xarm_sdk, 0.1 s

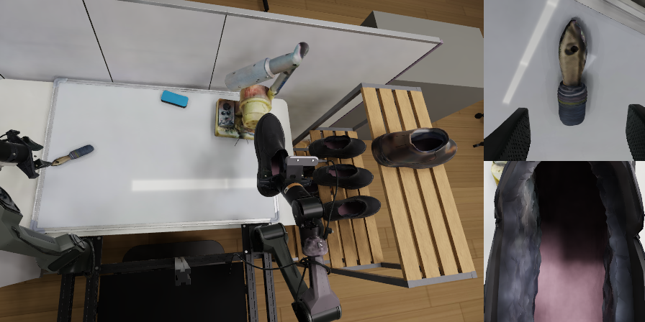R 190 -311 301, 63 -2 -78, -3 -100 1, 75. L 310 422 106, 19 -33 -92, 89 46 1, 56. Camera 2 7 1057, 27 -25 -93, -9 -97 24
right.set_servo_cartesian([189.6, -310.8, 300.7, 179.5, -38.9, -1.1])
right.set_gripper_position(637)
left.set_servo_cartesian([310.0, 422.3, 106.1, 179.3, 22.4, 117.3])
left.set_gripper_position(475)

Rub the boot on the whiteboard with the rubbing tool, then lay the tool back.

right.set_servo_cartesian([217.5, -256.7, 319.4, 178.9, -43.2, 11.9])
right.set_gripper_position(293)
left.set_servo_cartesian([309.9, 422.3, 106.2, 179.3, 22.3, 117.3])
left.set_gripper_position(464)
